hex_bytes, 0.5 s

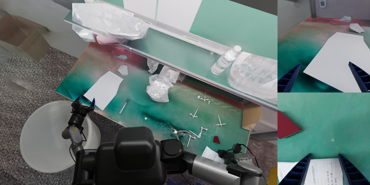R 580 1158 -47, 14 98 16, 77 0 -64, 58. L -390 1097 351, 19 28 94, 98 -3 -19, 102. Camera 1172, 0 94 34, 100 0 0

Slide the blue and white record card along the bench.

73C8887DB7A28129956E1800800800800800800000
